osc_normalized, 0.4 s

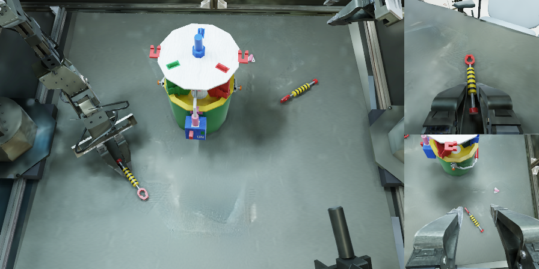R 135 -213 311, 5 65 -76, 100 2 9, 35. L -68 191 13, -71 -50 -49, -58 82 1, 12. Camera -374 3 836, 44 2 -90, 3 -100 -1

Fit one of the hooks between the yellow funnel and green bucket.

[-0.171, 0.161, 0.030, 0.146, -0.389, 0.199, 0.01, -0.001, 0.001, 0.000, 0.000, 0.000, 0.000, 1.00]
